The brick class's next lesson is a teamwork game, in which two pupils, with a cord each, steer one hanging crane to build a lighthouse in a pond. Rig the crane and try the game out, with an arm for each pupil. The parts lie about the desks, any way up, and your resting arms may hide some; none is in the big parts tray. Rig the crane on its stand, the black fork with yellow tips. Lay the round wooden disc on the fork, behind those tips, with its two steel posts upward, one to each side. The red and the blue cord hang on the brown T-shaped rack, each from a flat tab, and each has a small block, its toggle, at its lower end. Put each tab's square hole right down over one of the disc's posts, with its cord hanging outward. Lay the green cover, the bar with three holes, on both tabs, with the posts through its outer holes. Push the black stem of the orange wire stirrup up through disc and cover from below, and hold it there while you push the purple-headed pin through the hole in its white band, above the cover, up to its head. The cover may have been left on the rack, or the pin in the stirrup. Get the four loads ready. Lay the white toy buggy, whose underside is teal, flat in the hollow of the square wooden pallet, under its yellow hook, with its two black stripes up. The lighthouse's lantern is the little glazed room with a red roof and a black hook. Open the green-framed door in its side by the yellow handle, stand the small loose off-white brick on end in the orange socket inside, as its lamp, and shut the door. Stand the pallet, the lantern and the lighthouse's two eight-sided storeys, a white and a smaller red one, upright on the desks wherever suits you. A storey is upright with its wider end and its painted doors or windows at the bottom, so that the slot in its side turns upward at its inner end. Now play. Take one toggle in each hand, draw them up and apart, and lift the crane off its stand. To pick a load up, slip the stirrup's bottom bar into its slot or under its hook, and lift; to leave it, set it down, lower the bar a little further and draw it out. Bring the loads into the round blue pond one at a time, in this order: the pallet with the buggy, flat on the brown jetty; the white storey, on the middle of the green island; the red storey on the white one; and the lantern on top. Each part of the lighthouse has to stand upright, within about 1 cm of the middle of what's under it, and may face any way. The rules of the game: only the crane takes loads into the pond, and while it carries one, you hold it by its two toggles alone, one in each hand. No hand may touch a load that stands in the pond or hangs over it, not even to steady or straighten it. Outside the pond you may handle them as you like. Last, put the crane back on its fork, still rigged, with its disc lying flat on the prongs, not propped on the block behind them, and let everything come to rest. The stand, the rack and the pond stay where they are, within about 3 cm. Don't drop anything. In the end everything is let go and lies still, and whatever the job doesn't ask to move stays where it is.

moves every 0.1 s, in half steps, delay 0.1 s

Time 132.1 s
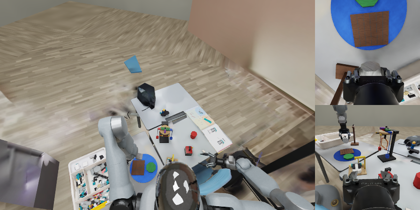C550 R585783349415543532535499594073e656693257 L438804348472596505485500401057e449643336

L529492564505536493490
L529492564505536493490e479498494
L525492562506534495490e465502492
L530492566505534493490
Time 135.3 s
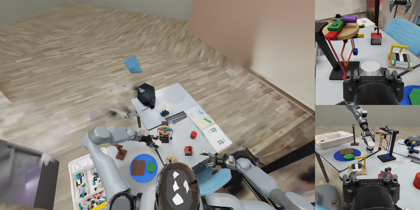C550 R585783349415543532535499594073e656693257 L510796385579561503504500400057e418679337

L564502490492500478490e503556510
L562504488496506480490e506560508
L565504491501508479490
L569506490504510479490
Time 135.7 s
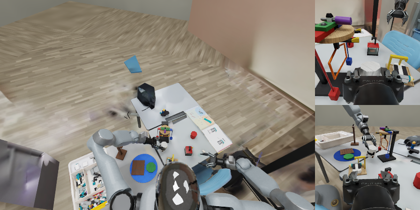C550 R585783349415543532535499594073e656693257 L524798382588548498500496400057e421690340

L543504496503506487490
L542504497501506489490
L550500495502508483490e515556503
L555506489502508483490e517560502
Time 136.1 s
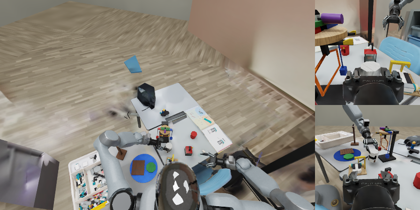C550 R585783349415543532535499594073e656693257 L535799379592538493493497400057e426699342

L540504498503504487490
L528498503502504493490
L524496501502504493490
L523498500501502492490
